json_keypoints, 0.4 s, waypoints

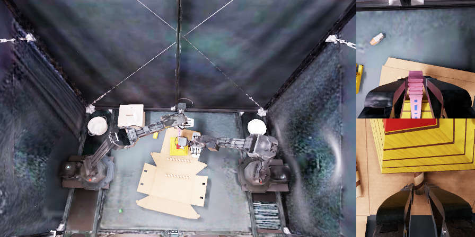R 159 -99 15, 12 25 -96, 99 -7 11, 11. L 277 -17 92, 28 1 -96, -2 -100 -2, 21. Camera -224 7 1250, 43 -1 -90, 1 -100 2
{"right": {"points": [144.4, -129.3, 130.2, 143.4, -98.1, 13.3, 174.6, -100.3, 16.7]}, "left": {"points": [243.9, -18.3, 207.6, 276.9, -37.1, 91.9, 277.6, 3.5, 92.7]}}

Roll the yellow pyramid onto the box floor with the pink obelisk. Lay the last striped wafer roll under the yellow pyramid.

{"right": {"points": [144.3, -128.1, 132.9, 127.0, -95.2, 14.2, 191.9, -99.5, 21.6]}, "left": {"points": [245.3, -17.8, 206.2, 278.8, -26.1, 90.8, 279.0, -6.1, 91.2]}}
